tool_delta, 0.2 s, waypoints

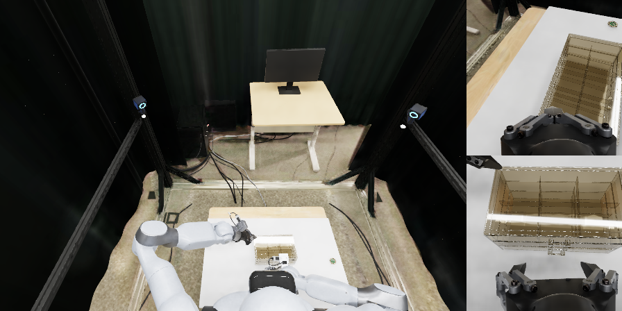R 189 1295 399, -3 90 43, 100 0 6, 89. L 92 1240 543, 59 77 24, 37 0 -93, 0. Camera 1365, -2 72 69, 100 3 0

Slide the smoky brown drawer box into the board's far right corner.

R498503505498500504501 L488506491501502499500
